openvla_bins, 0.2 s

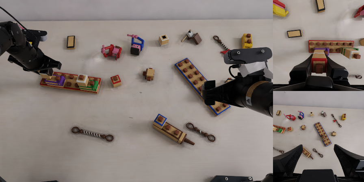R 222 -10 515, -5 -14 99, 100 -8 4, 100. L -316 -69 717, 3 32 95, 99 14 -8, 31. Camera 698, 0 -47 -88

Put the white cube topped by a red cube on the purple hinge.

128 128 128 128 128 128 255 127 130 130 130 127 127 0
